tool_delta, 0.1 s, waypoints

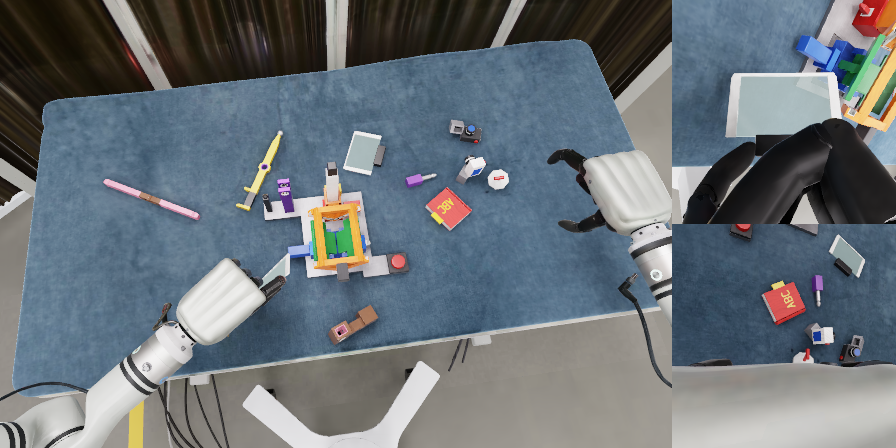R 335 583 273, -51 83 24, -22 -39 89, 86, tips -24 79 128, -34 149 136, -30 86 77, -42 86 60, -61 81 54. L -108 660 136, 52 84 16, 69 -52 50, 43, tips 12 90 118, 34 125 143, 31 83 84, 45 84 67, 61 81 58. Camera 760, 0 93 36, 100 0 0

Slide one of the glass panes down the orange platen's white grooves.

R500501499500501501505t500502499i500499500r500500500 L513509492488483485457
